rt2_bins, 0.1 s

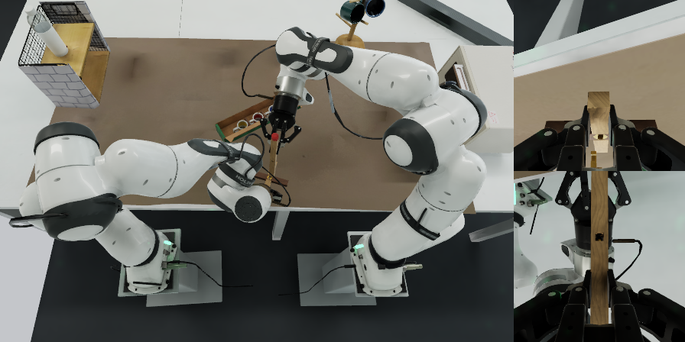R 245 -29 224, -89 23 -38, -26 -97 1, 18. L 191 -7 20, 48 -15 -86, 31 95 1, 21. Camera -203 21 1079, 40 0 -92, 1 -100 0

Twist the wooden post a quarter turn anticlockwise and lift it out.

0 128 128 127 128 128 128 254 128 128 128 128 128 128 254
